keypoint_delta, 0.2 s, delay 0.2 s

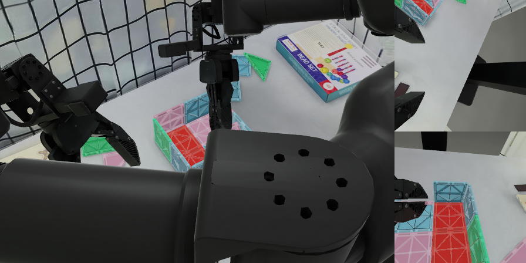R 47 805 660, 4 76 -65, -44 60 67, 6. L -123 691 453, 58 77 -28, -44 0 -90, 87. Camera 872, 0 77 64, 100 0 0

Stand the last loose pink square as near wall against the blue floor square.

R507500497493504504498496496 L500500500498500496502500504
